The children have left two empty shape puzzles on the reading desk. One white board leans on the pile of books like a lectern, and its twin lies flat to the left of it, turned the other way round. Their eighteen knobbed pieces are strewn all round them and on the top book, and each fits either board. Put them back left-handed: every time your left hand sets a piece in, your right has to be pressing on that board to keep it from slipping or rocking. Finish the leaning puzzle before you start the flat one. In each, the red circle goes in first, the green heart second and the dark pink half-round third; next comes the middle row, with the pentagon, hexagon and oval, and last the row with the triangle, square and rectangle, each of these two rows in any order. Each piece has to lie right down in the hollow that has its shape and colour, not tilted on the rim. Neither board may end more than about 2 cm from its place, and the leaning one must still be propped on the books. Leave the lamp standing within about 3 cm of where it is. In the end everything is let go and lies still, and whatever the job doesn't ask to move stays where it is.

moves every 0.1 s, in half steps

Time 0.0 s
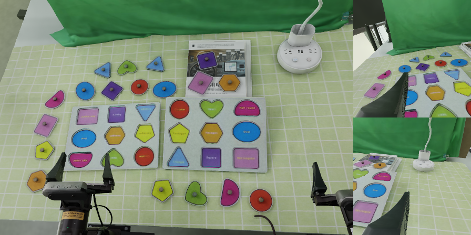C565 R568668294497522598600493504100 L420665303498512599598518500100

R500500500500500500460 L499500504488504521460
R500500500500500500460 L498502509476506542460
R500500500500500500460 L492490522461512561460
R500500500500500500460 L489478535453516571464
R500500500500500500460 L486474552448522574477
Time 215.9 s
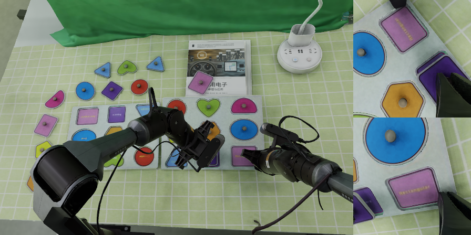C565 R531706306485595526591524466005 L495700310539592491438519424012

R508516488493504497500 L507502496
R508516488493504497500 L506500499
R508516488493504497500
R508516488493504497500
R508516488493502497500
R508516488493502497500
R508516488493504497500 L501508504
R508516488493504497500 L500514508
R508516488493504497500 L500518508
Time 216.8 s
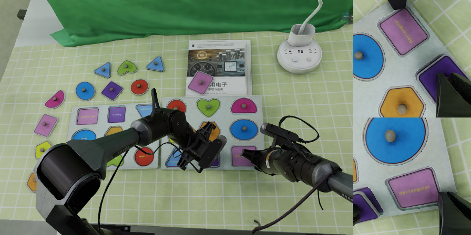C565 R531706306485595526591524466005 L496701309539591490438518424012

R508516488493502497500 L498518509
R508516488493502497500 L496512509
R508516488493504497500 L493508506
R508516488493504497500 L493504506
R508516488493504497500 L493502504
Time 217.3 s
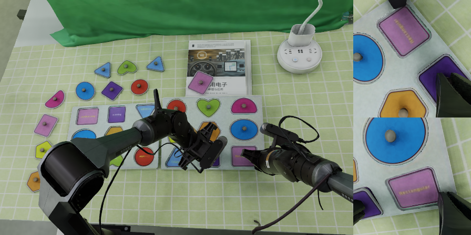C565 R531706306485595526591524466005 L496703310540591490437519424012

R508516488493504497500 L494504501
R508516488493502497500 L496504501
R508516488493502497500 L500504498
R508516488493504497500 L503504495
R508516488493504497500 L503504493
R508516488493504497500 L504504491
R508516488493502497500 L502504491
R508516488493502497500 L502504491
R508516488493504497500 L503504493
R508516488493504497500 L503502493
R508516488493504497500 L503502493
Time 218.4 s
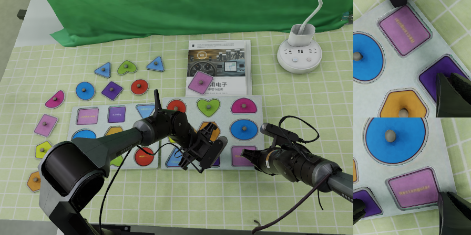C565 R531706306485595526591524466005 L497704310540591491438519424012

R508516488493502497500 L503502493
R508516488493502497500 L503502493
R508516488493504497500 L503502495
R508516488493504497500 L503502495
R508516488493504497500 L503502495500502500520
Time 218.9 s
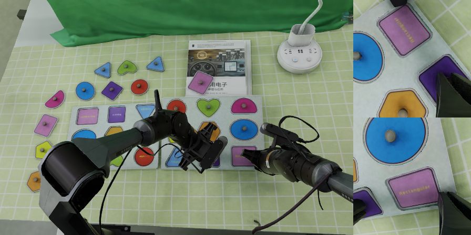C565 R531706306485595526591524466005 L497704310539591491438519424015

R508516488493504497500 L503502495500502500520
R508516488493502497500 L501500496500502500513
R508516488493502497500 L495500503
R508516488493504497500 L495500503
R508516488493504497500 L495500505
R508516488493504497500 L495500505
R508516488493502497500 L496488501
R508516488493502497500 L498474498
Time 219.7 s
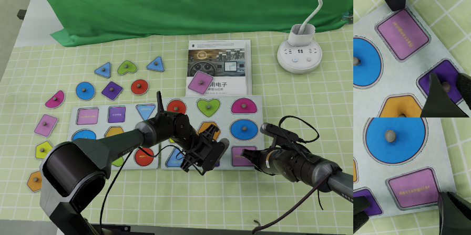C565 R531706306485595526591524466005 L498704309540591490437519424031

R508516488493504497500 L486450511496478503500
R508516488493504497500 L474426524495456507500
R508516488493504497500 L458418566495426505500
R508516488493502497500 L447422603497404505500
R508516488493502497500 L435438632496392501500
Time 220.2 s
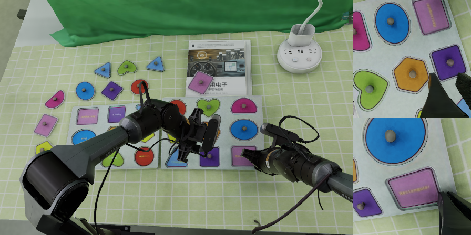C565 R531706306485595526591524466005 L491692319538592504473515405031

R508516488493504497500 L431452641494388501500
R508516488493504497500 L424464650493388497500
R508516488493504497500 L423474654495388495500
R508516488493502497500 L421490655494392493500
R508516488493502497500 L422498657496394493500
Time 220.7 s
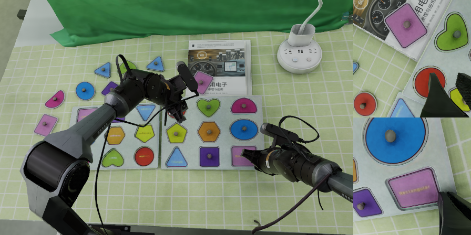C565 R531706306485595526591524466005 L476687349528593525549509413031

R508516488493504497500 L422504659500398490500
R508516488493504497500 L422508659502400487500
R508516488493504497500 L422514657505406485500
R508516488493502497500 L424520656507412484500
R508516488493502497500 L431532651514430487500
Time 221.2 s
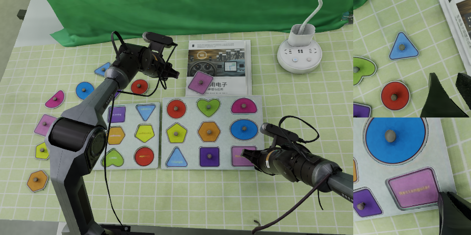C565 R531706306485595526591524466005 L461693381514591540593502463031

R508516488493504497500 L440538645516446489500
R508516488493504497500 L454546605513468495500
R508516488493504497500 L467546570510484498500
R508516488493502497500 L483524536508494500500
R508516488493502497500 L492502522508498500500
